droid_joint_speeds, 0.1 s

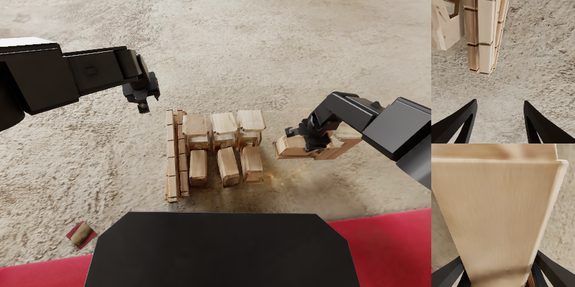R joints -47 28 63 -41 15 65 14, 575 -321 132, -1 -3 -100, 100 8 -1, 60. L joints 66 -29 -93 60 -74 -43 45, 673 256 253, 17 0 -99, -28 96 -5, 55. Torso joints 326. Base. Camera 217 23 762, 49 0 -87, 1 -100 1

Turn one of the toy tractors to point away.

[0.37, -0.12, -1.25, 0.14, -1.08, -0.21, 1.83, 0.81, 0.00, 0.00, 0.00, 0.00, 0.00, 0.00, 0.00, 0.45, 0.000, 0.000, 0.000, 0.00]
